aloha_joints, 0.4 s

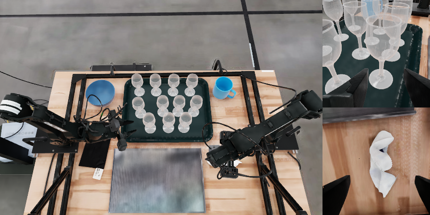R joints 28 84 61 -66 0 32, -109 -247 124, 0 0 -100, 99 -10 0, 72. L joints -7 77 8 47 -27 -11, 39 142 112, 35 -87 -34, -93 -37 0, 39. Camera -302 4 1047, 42 1 -91, -1 -100 -1
[-0.115, 1.347, 0.148, 0.821, -0.468, -0.186, 0.49, 0.480, 1.463, 1.056, -1.156, -0.005, 0.563, 0.90]

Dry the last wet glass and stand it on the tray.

done
